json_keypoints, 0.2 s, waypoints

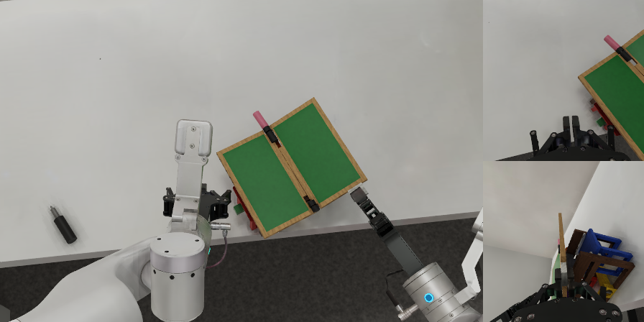R 506 -123 121, 90 44 -2, 12 -30 -95, 7. L 537 109 136, 66 -11 -74, -16 -99 0, 3. Camera 193 89 1060, 38 -5 -92, -12 -99 0
{"right": {"points": [398.6, -176.1, 123.8, 504.7, -119.3, 133.7, 508.0, -127.3, 108.2]}, "left": {"points": [458.1, 122.6, 225.2, 535.6, 97.7, 136.3, 539.4, 120.9, 136.2]}}

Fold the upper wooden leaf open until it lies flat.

{"right": {"points": [398.8, -176.3, 117.7, 505.5, -120.9, 124.6, 507.3, -125.6, 105.3]}, "left": {"points": [457.5, 121.9, 225.3, 535.0, 97.2, 136.3, 538.7, 119.8, 136.2]}}
